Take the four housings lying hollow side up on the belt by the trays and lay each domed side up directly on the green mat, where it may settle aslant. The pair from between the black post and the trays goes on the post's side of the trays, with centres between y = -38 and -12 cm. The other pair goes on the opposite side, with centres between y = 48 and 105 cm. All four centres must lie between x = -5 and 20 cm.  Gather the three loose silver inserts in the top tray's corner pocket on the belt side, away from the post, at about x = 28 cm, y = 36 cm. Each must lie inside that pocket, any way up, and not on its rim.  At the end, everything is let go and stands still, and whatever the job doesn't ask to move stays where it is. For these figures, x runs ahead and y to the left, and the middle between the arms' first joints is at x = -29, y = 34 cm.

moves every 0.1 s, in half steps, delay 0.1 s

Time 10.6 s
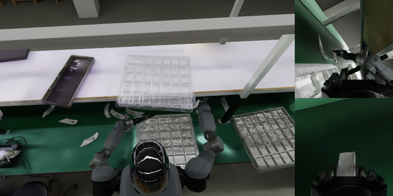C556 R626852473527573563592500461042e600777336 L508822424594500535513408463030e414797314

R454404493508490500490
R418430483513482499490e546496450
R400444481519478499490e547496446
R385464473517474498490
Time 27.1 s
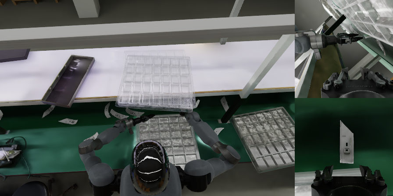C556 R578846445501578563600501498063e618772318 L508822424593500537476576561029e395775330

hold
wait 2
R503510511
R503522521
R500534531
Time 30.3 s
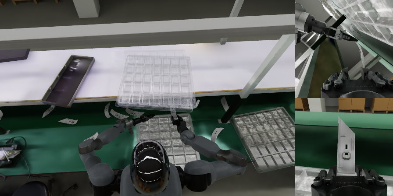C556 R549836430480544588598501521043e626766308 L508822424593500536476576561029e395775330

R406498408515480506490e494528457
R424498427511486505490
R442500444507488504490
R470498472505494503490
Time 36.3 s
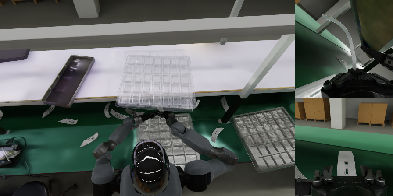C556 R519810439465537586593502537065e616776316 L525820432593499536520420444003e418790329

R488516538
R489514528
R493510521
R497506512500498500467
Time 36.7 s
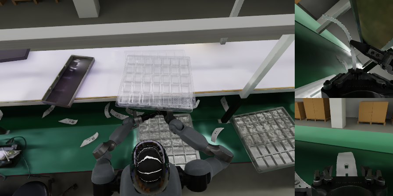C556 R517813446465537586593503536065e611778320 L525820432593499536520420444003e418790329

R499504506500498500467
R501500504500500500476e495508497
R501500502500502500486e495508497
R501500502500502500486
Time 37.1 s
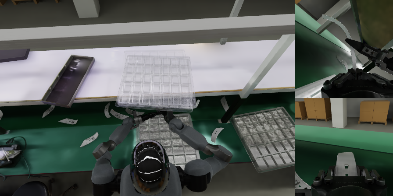C556 R516814447464538586593503537047e610779321 L525820432593499536520420444003e418790329

R501498502502500500486
R502498500
hold
L499500498500500500521
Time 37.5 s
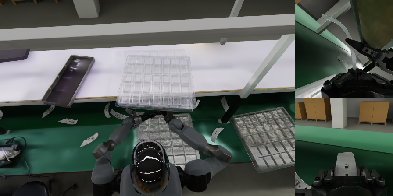C556 R516814447464537586593503537047e610779320 L525821432593499536521420444003e417790329

L497500497500500500521
L493500496500500500516
L486502497500500500505
R514500503 L473502493
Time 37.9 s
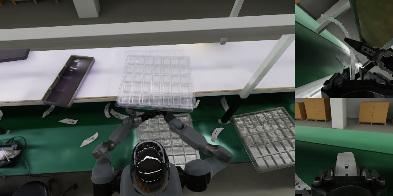C556 R517814447464537586593503537047e611779320 L524820431594498535520420443022e416790328

R527502507 L462504488
R560508501494498500490 L440504483
R583514490489496501490 L428500476
R611518476487494503490 L435500479500498500507
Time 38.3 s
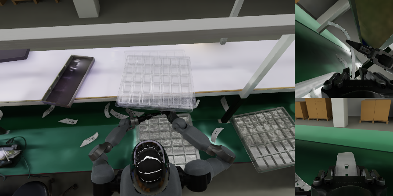C556 R524815447462539584592505539047e615775317 L515821428594499535520420443023e411789325

R615522461484490506490e563446438 L454500484500498500507
R626526458483490504490e557442436 L480496491
R626528458482492506490 L490498499
R628530458483492504490
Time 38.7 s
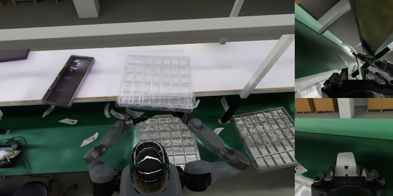C556 R546819439453546576588515545047e627764306 L508821425593499536520420443029e404789320

R629530456481490503490
R631528457481492503490
R632528459483492504490
R630532459482492506490e509480482
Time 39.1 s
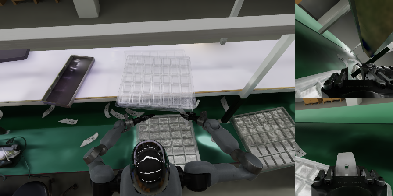C556 R570824429445553565583525550047e634751300 L508821425593499536520420443029e404789320

R632532459480492505490e502494490
R632530459480492505490
R633526461483494504490
R620534466484496504490
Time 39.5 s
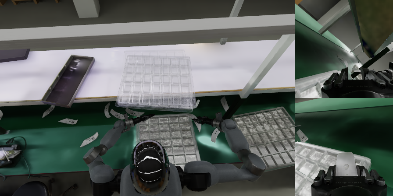C556 R595830419437558552577536554047e635749299 L508821425593499536520420443029e404789320

R605544469484496504490
R566562484491498504490
R538572497496500501490
R509574496
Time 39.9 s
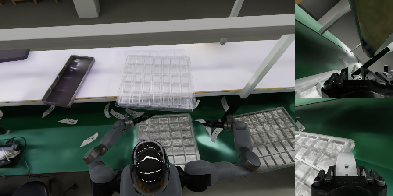C556 R612840413434561544574541553047e632755305 L507821425593499536520420443029e404789320

R504564501e470548528
R501544502e477536517
R497526503
R500512502500502502522
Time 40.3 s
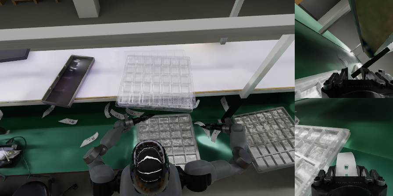C556 R613851413434561543574542553047e627763310 L507821425593499536520420443029e404789320

R500506502500502502522
R498502501501500502517
R496500501502500500505
R497500503
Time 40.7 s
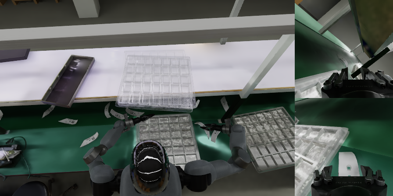C556 R613852413434561544574542553067e626764311 L507821425593499536520420443029e404789320

hold
hold
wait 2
R503490497 L478504507507494512500
R508480492 L453510513515488522500
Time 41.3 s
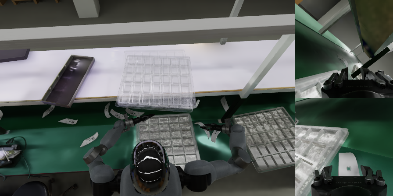C556 R613852413434561544574542553068e627763310 L507821425593500537523421443029e403788319

R519454488500498502500 L420510521528482536500
R524436485 L405512526536478546500
R517424484503494495500 L394508529539474549500
R502422474503486488500 L398508528539474549500
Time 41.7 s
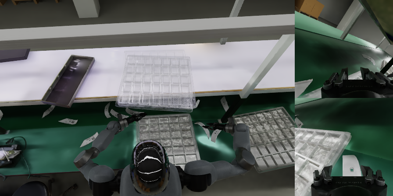C556 R616843411433560543573543553068e630758306 L487826432583518553553445435029e391784312

R474446456506470477500 L399512524537476549500e460484453
R455470443509458465500 L399512526535476548500e470490457
R437488431508450461500 L405522526511478530500
R432490427508448459500 L414528524488480514500
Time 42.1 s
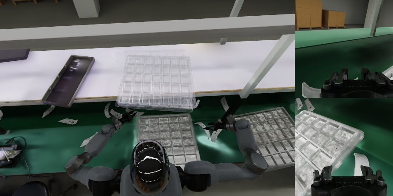C556 R612834401438572532566526570068e637744298 L464831438562529573578484439029e382780304

R431490429508448459500 L417540525461480498500
R432490427508446461500 L422546524440478483500
R442492442505458470500 L423542528437478478495
R454492460505470479500 L425546527437480478495
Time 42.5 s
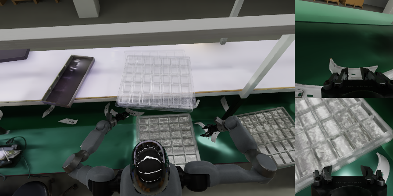C556 R600833387454587516541505591068e639732293 L447841442554550568584463460029e381777307

R476496480503484488500 L439540522451484481495
R489496493 L450528520464486487500
L475520510481494495500
L492502508e499486514
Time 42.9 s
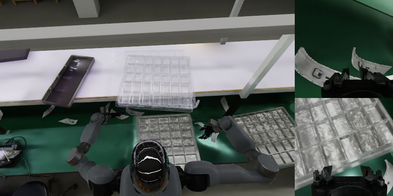C556 R596832384459590513532501595068e640730292 L436848445554564554582444484024e385775317

Le495490505
hold
hold
hold
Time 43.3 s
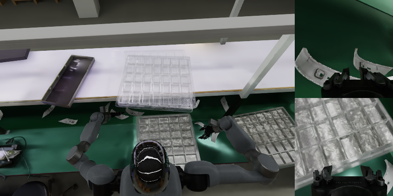C556 R596832384459590513532501595068e640730292 L436848445554565553581444485024e384774318

hold
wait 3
R487506517501498502494
R477514535501496504494
R457524563502492509482
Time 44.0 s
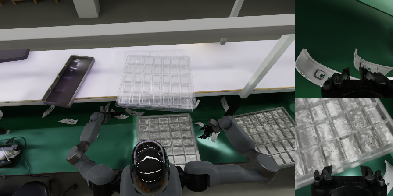C556 R595833385458590512530501595065e639733294 L436848446554565553582444485024e384774318

R447530586504490509484
R438532598505490512475
R438532598505490514482
R447538588503490511479
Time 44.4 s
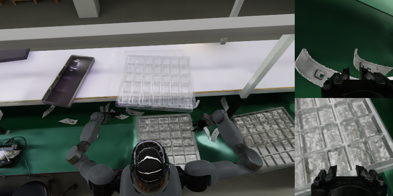C556 R584839401452587510522501598040e633751307 L436848446554565553582444485024e384774318

R456540578502492509486
R471542548500496506490
R485546527501500502495
R499542510
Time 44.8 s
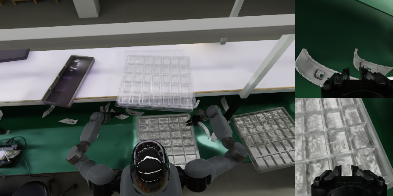C556 R576847413447584509517500599022e623762320 L436848446554565553582444485024e384774318

R498532501
R500518500
R498508500
hold
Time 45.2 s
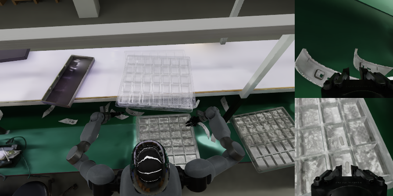C556 R576852414447584509517500599020e622764321 L436848446554565553582444485024e384774318

hold
R498506501
R497508503500498502500
R498512501
R499514504
R500514502
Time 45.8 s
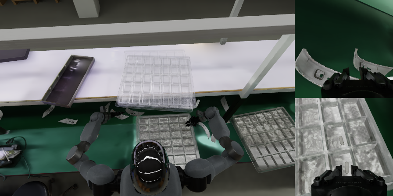C556 R576854414446584509516500599020e621765322 L436848446554565553582444485024e384774318

R498514501
R500510502
R498510500e500492508
R500506500498500500480e502490509
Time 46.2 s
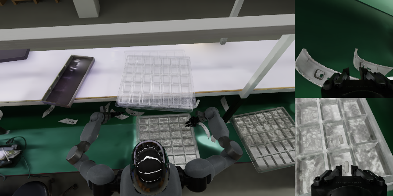C556 R575856415446584509516500599020e620765323 L436848446554565553582444485024e384774318

R504502501499500498480
R504500501500500500489
R500500500500500500492
R500500500500500500492
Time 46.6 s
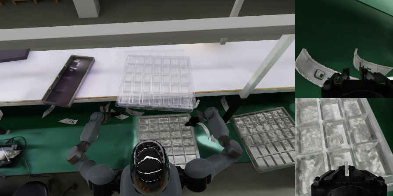C556 R575856415446584508516501599009e620764324 L436848446554565553582444485024e384774318

R500500500500500500492
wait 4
R500486500
R500472500
R493452502
R486440505502502500492
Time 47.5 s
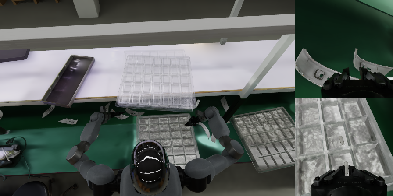C556 R575853414447584508516501599009e621763323 L436848446554565553582444485024e384774318

R448452510503508503492
R417470510503512505493
R381488505500512506492
R366494509502514507492
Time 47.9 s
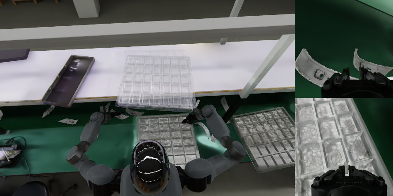C556 R565845417446583513524500597009e622762322 L436848446554565553582444485024e384774318

R355496509504512509492
R358496507502514509492
R360496508502516507492
R358496507502514507492
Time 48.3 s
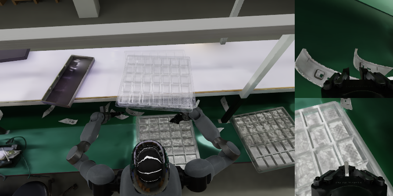C556 R538845420445581522536500593009e616770323 L436848446554565553582444485024e384774318

R358496507502514509492
R359494510502516509492e427566512
R360496508502516509492
R359494510502516509492
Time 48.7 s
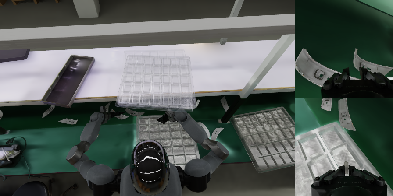C556 R509844423444577530548501588009e605779328 L436848446554565553582444485024e384774318

R386510510504512501492
R392518510504510501492
R422536505500506502492e449506537
R455542507e464500528
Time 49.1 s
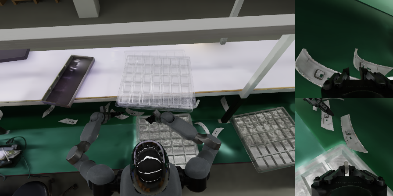C556 R485846425444574537556501583009e597777339 L436848446554565553582444485024e384774318

R491538512
R497528503
R500516502500502500514
R499512498498502500512e504480516
